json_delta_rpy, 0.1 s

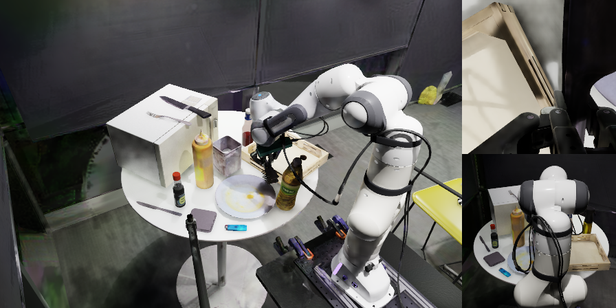R 489 46 89, -8 -12 -99, 22 97 -14, 19. Camera -372 732 1031, 67 -39 -63, -50 -86 0

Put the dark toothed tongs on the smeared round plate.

{"arm": {"position": {"x": -2.6, "y": 7.2, "z": -0.1}, "rotation": {"roll": 0.4, "pitch": 0.2, "yaw": 1.3}, "grip": 0.00}}
